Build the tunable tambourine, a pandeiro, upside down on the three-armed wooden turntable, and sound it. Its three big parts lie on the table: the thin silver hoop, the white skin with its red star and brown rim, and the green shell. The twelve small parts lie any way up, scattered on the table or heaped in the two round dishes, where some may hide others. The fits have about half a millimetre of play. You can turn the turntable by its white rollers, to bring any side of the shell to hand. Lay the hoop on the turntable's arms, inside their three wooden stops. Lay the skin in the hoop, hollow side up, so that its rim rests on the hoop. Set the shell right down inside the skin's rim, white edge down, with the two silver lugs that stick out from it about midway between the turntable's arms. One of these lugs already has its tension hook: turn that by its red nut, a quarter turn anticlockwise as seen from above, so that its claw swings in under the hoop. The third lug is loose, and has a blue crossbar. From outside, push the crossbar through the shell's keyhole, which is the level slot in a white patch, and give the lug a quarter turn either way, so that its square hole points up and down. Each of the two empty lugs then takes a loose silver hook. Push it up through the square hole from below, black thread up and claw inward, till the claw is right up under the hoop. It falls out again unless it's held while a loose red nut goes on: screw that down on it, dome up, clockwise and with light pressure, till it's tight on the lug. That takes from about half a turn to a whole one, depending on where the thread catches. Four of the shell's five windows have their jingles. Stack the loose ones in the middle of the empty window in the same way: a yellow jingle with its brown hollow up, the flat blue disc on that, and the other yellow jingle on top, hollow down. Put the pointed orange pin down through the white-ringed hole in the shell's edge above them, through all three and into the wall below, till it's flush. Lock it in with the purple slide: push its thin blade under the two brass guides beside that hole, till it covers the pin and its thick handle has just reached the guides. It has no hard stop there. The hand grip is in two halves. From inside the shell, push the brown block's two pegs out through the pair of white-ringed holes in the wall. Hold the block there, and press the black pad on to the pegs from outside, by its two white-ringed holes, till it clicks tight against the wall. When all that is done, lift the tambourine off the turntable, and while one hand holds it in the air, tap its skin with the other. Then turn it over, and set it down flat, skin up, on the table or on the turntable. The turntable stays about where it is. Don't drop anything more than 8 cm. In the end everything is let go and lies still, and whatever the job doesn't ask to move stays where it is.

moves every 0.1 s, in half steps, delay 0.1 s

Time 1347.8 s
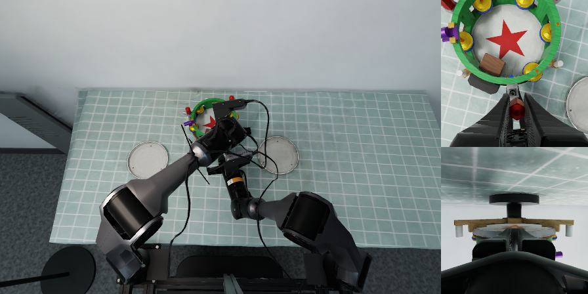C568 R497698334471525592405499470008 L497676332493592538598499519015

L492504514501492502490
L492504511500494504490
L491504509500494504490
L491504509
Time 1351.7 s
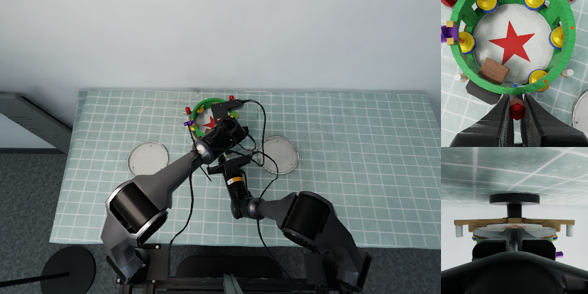C568 R497698334471525592405499470008 L496681335490592538597500524015

hold
L501498502500514500490
L501500502500528500490
L503500501500538500490
L503500501502542499490
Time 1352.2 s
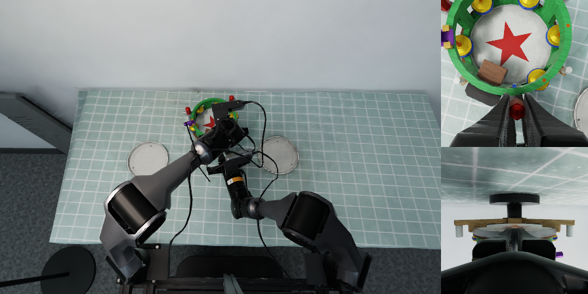C568 R497698334471525592405499470008 L496681335493592539599501516015

L503500498500542500490
L503500498500544500490
L504500500499544498490
L506500499499544498490
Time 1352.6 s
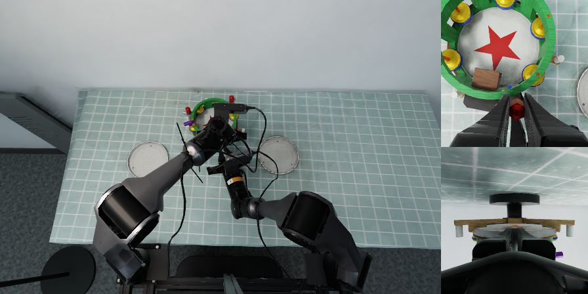C568 R497698334471525592405499470008 L496681335502592540600501492015

L506500499499542498490
L506500499502542499490
L505500502502544499490
L505500502502544499490
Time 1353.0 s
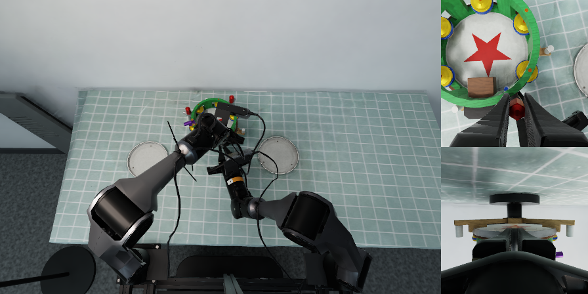C568 R497698334471525592405499470008 L497681335511592538595501469015

L505502502501544497490
L505502502501544497490
L505502502501544497490
L503502501502544499490
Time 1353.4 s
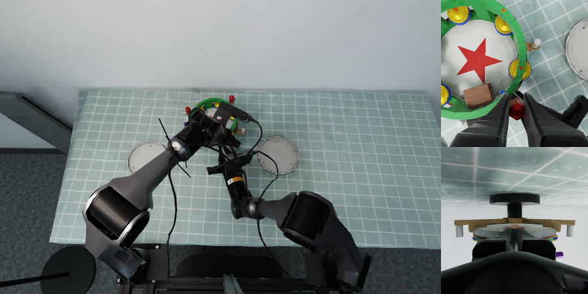C568 R498698334471525592405499470008 L497682335520592534585501447015

L503502498502542499490
L503502498502542499490
L503502498500542500490
L503502498500544500490
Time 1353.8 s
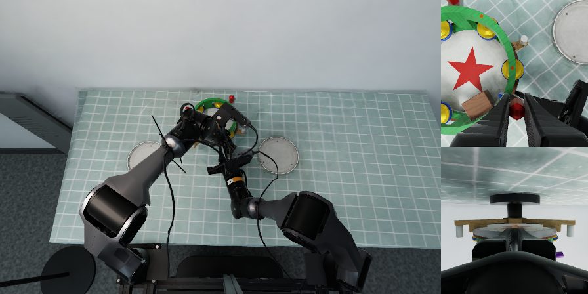C568 R498698334471525592405499470008 L498682335528592529570501429015

L503500498498544501490
L503500498497544499490
L503500498497544499490
L503500496499544498490
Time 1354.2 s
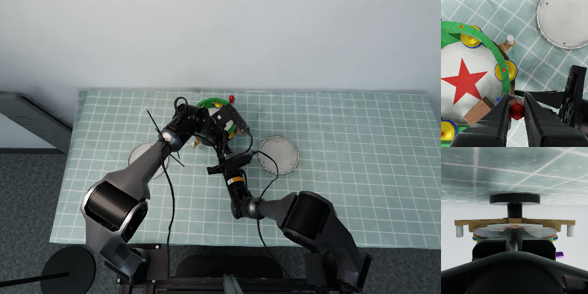C568 R498698334471525592405499470008 L498682334533592521551502414015

L503500496499544498490
L503500496499544498490
L503500496497544499490
L503500496499544498490
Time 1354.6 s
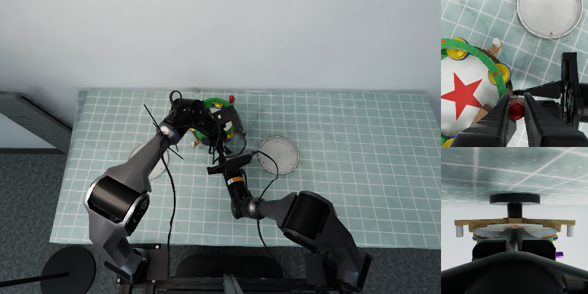C568 R498698334471525592405499470008 L498682334537592513529501404015

L503500496499530498490
L502500499499516498490
hold
hold
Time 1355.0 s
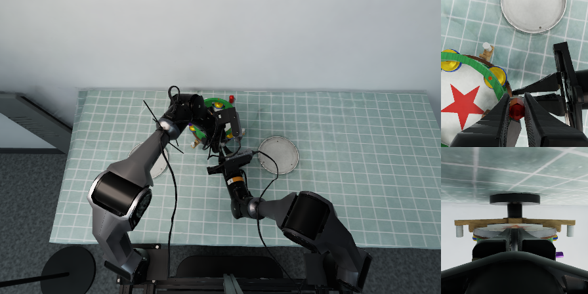C568 R498698334471525592405499470008 L498682333539592507514502401015

hold
hold
hold
hold
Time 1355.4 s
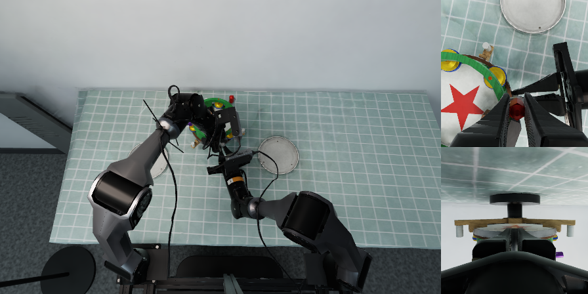C568 R498698334471525592405499470008 L498682333539592506514501401015

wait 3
R499502498
R499504498
R499506498
R502508499
R502508499 L502498499500500500514
R499508498 L502498499500500500513
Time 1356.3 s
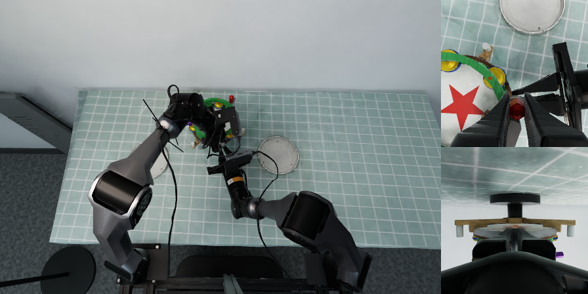C568 R498698334471525592405499470008 L499682334539592506513500401015

R500506500 L503498501500484500510
R499508498 L504494500500468500500
R499508498 L503494501500454500500
R499508498 L500492500500450500500
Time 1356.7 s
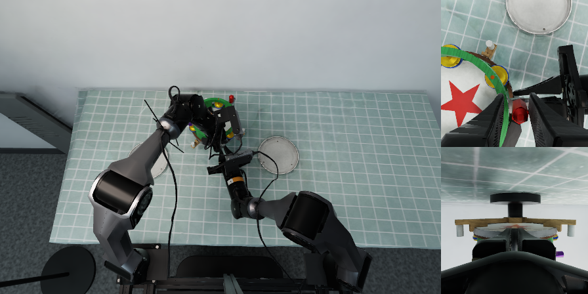C568 R498698334471524593405499470008 L499683334539592508523499403026

R499506498 L500488500502450499500
R499506498 L498488501502450499500
R499506498 L498488501504450500500
R499506498 L498488501504450500500
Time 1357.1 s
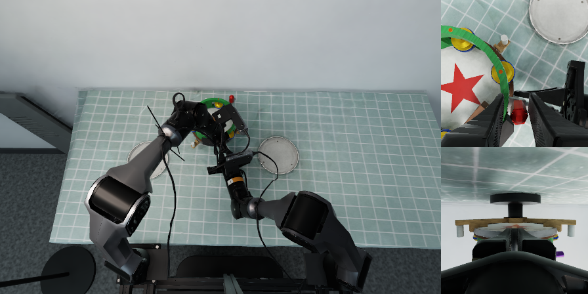C568 R498698334471524593404499470008 L498683335534592518548499413026

R499504498 L498488501503450498500
R499504498 L497488502503450498500
R499504498 L497488502503450498500
R499504498 L497488502503450498500
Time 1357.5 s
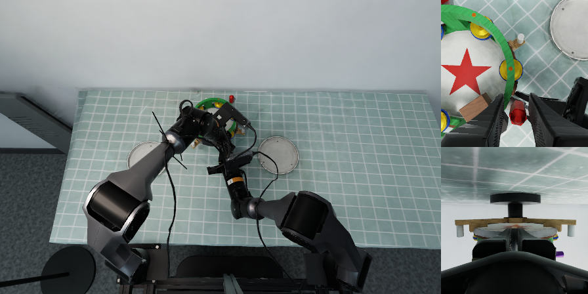C568 R498698334471524593404499470008 L498683335527592526571499429026

R500504500 L498486501503450498500
R500504500 L497486499503448498500
L496486500503448498500
R500504500 L496486500503450498500
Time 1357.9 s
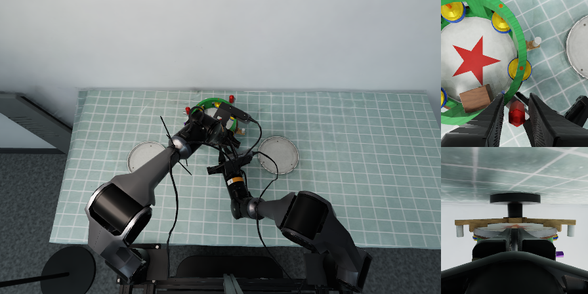C568 R498698334471524593404499470008 L498684335518593533588500452026

L496486500503450498500
L496486500502450499500
L496486500503450501500
L496490500503450501500
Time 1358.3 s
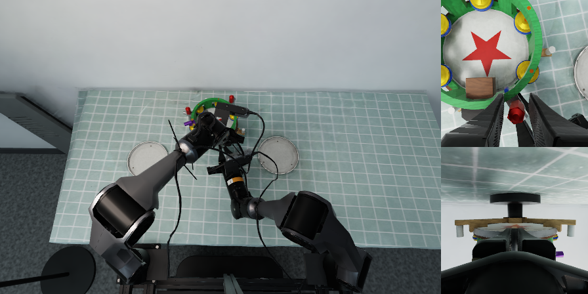C568 R498698334471524593404499470008 L497683336509592537597499478026

L495492498501450502500
L493492499501448502500
L493492499503448501500
L492492498503450501500
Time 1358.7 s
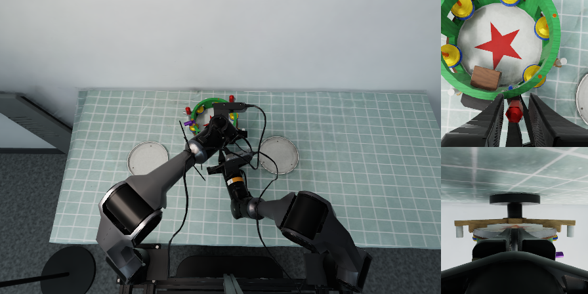C568 R498698334471524593405499470008 L496683336498592538600500505026

L495492498503466501500
L495492498503482501500
L497492499503494501500
L498490501
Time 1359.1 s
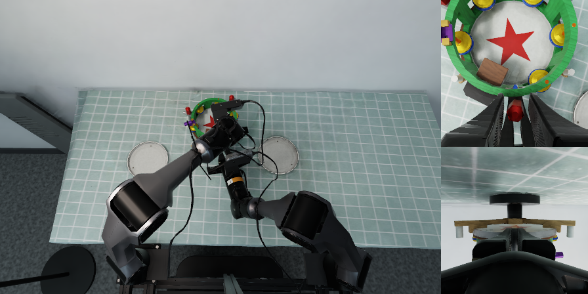C568 R497699334471524593405499470008 L496683335491592537597500523026

L498492501
L498490501
L499492498
L499492498
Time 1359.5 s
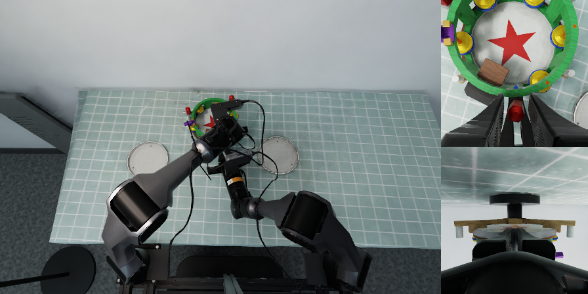C568 R497699334471524593405499470008 L496683335491592537597500523026

L500494500
L500494500
L500496500
L500496500
L500496500
hold
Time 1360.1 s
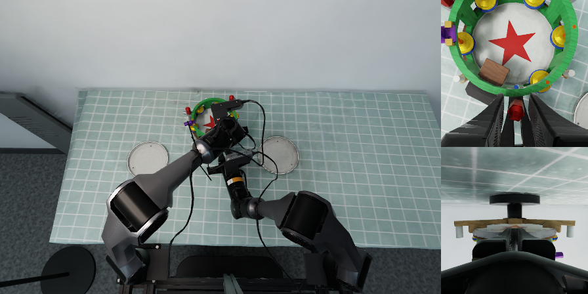C568 R497699334471524593405499470008 L496682335490592538597501523026

hold
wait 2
L502500499500500500493
L502500499500500500493
L502500499500500500486
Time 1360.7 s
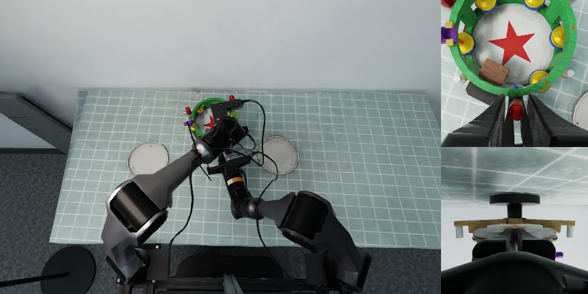C568 R497699334471524593405499470008 L496682335491592538597500523022

L502500499500500500489
L500500500500500500493
L500500500500500500494
L500500500500500500494
